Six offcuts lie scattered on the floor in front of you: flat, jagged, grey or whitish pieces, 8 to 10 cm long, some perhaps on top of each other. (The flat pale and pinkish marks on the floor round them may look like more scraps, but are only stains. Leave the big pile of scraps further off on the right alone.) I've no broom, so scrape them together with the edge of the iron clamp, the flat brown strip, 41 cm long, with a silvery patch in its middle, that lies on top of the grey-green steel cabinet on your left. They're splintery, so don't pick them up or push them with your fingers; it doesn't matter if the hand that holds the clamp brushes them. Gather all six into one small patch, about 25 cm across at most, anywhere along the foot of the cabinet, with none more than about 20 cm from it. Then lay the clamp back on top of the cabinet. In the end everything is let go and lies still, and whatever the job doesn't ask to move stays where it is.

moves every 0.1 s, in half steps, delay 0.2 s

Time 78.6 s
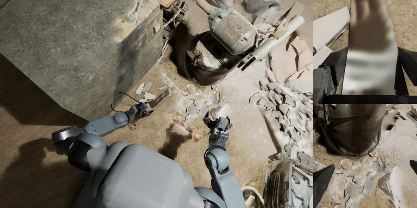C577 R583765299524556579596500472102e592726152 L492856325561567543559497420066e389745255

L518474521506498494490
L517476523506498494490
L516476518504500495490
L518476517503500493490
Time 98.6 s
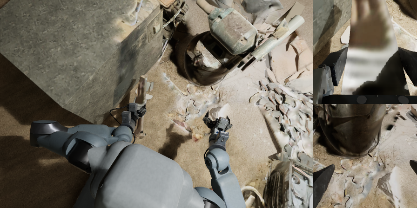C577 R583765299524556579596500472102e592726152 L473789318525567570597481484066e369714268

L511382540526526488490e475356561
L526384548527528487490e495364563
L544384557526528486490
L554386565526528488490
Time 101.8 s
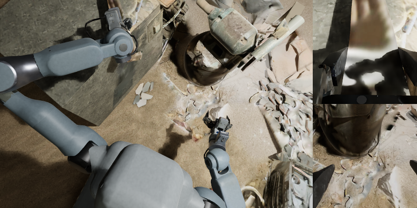C577 R583765299524556579596500472102e592726152 L454700393481566573595495529066e391629298

L466494543502480503490
L470494538504482502490
L474498533503484505490
L474502531503486505490e515516524
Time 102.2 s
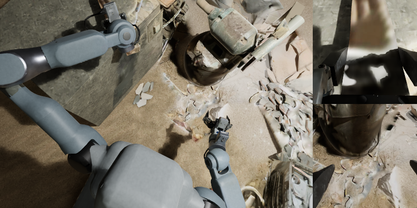C577 R583765299524556579596500472102e592726152 L447703399469567568590498543066e395631303

L483494525504490502490e505520518
L492490524504494500490
L496486524504496500490
L495486522506496501490
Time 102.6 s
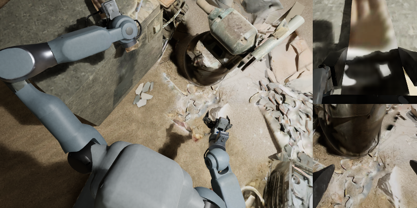C577 R583765299524556579596500472102e592726152 L442708402461567563586502550066e398633307

L498486520506498501490
L497488518506498501490
L498484515
L498484515e499510506
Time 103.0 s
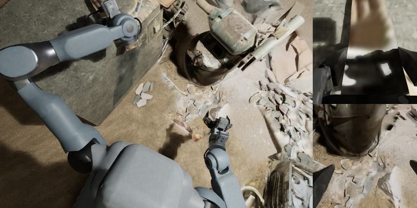C577 R583765299524556579596500472102e592726152 L440710404460567562585503552066e399634308

L500486519506498501490e500512507
L501486516
L504480514
L509472513506502498490
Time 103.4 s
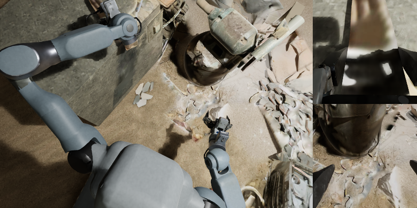C577 R583765299524556579596500472102e592726152 L439712405458567561584504554066e399635309

L508474512506502498490
L506474513507502500490
L506474513507500500490
L508474512507500500490
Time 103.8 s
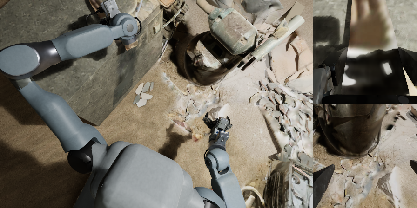C577 R583765299524556579596500472102e592726152 L439712405458567561585504553066e399636309

L506476510506502498490
L506476510
L506476510
L509474511506502501490
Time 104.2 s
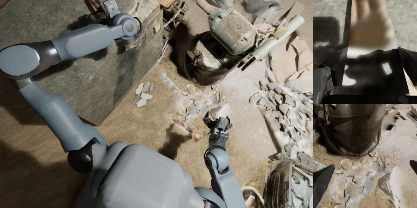C577 R583765299524556579596500472102e592726152 L439712405459567561584503553066e399636309

L509474511506502501490
L509474511507500500490
L506476510506500498490
L506476510
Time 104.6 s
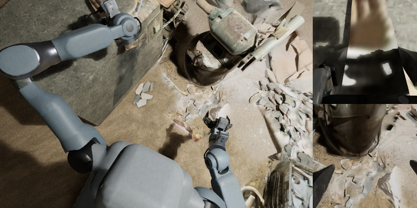C577 R583765299524556579596500472102e592726152 L439711405458567562584503553066e399636309

L506476510
L506476510
L506476510
L506480510
L503486508
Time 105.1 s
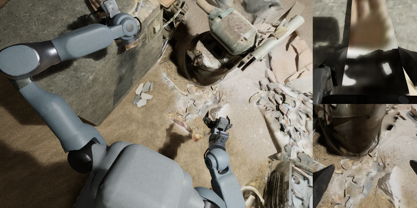C577 R583765299524556579596500472102e592726152 L439710406459566563585502553066e399636309

L502492503
L501494502
L502494503
L502500503
L504506502
L504510502
L503514501
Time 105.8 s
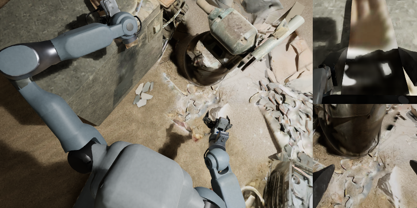C577 R583765299524556579596500472102e592726152 L440709406459566563585501553066e399636309

L503514501
L503514501
L500516500
L500516500501502502490
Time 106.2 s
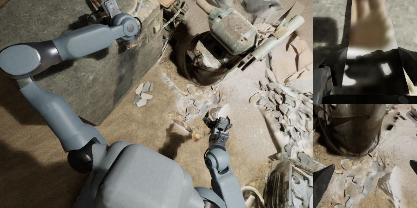C577 R583765299524556579596500472102e592726152 L440712406459566563585501553066e399636310

L500514500
L499516498
L500518500
L500514500
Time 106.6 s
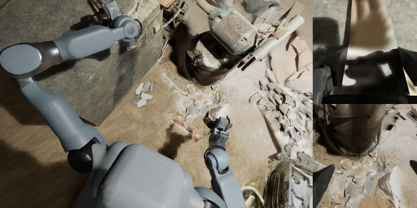C577 R583765299524556579596500472102e592726152 L440714407459566564585501553066e399637311

L499514498
L500512500
L502516499
L499516498e497514507
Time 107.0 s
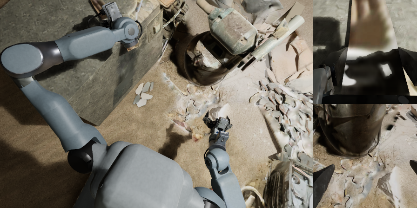C577 R583765299524556579596500472102e592726152 L440717407459566564585501553066e399638311

L499516498e497514507
L502516496
L500500500
L500500500500500500490
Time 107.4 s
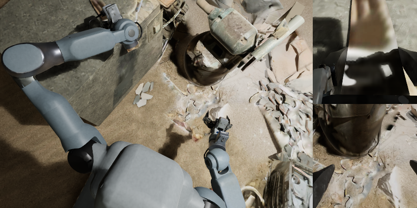C577 R583765299524556579596500472102e592726152 L440718407459565564585501553066e399639312

hold
hold
hold
hold
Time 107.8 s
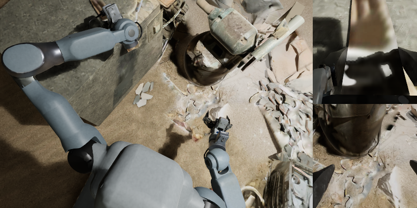C577 R583765299524556579596500472102e592726152 L440718407459565564585501553066e399639312

L502504499500500500536
L500504500500500500536
L500510496497500499531
L494524490496500500513
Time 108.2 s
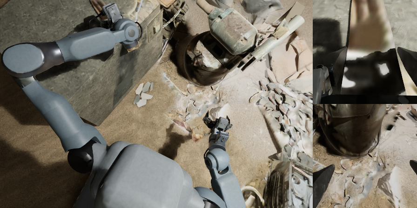C577 R583765299524556579596500472102e592726152 L441715408460563566585499553093e399639312

L494516490
L495510489494500502500
L496496486494500502500
L496484486494500502500
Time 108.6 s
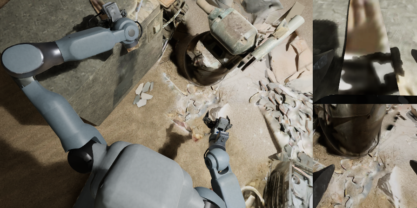C577 R583765299524556579596500472102e592726152 L440714409460563566585499552100e399639311

L500468486496506500500
L502462485496510500500
L503468482496510500500
L504476481496510500500
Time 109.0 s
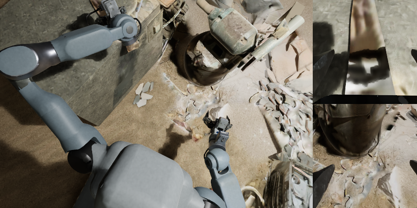C577 R583765299524556579596500472102e592726152 L441704408463563568587499548100e396637308

L502492480494508502500
L501502483493506500500
L499514487493502500500
L498520489
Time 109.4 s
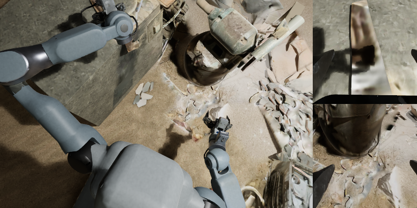C577 R583765299524556579596500472102e592726152 L442698406466563570590500544100e393636305

L498524489
L498522489
L498522489
L498524489
L499524491
L499522491
L496524490
L496524490
L496524490
L496524490
L496524490
L496524490
L496518493
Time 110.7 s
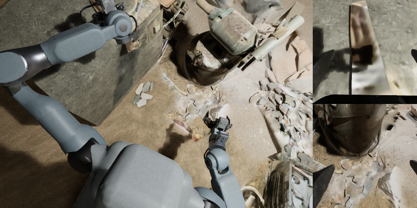C577 R583765299524556579596500472102e592726152 L442699406466564569590500544100e393636305

L497512495
L501506497
L501506497
L499504498
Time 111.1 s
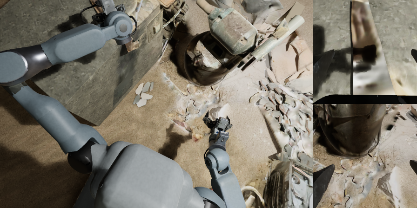C577 R583765299524556579596500472102e592726152 L442700405466565568590500544100e393636305

L499504498
L499504498
L499504498
L499504498
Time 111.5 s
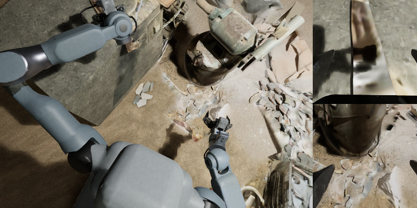C577 R583765299524556579596500472102e592726152 L442700405466565568590500544100e393636305

L501504497
hold
hold
hold
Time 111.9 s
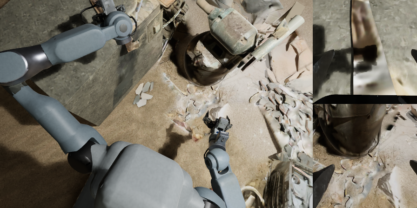C577 R583765299524556579596500472102e592726152 L442701405466565568590500544100e393636305

hold
hold
hold
hold
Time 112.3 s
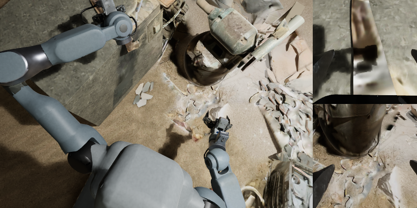C577 R583765299524556579596500472102e592726152 L442701405466565568590501544100e393636305

done
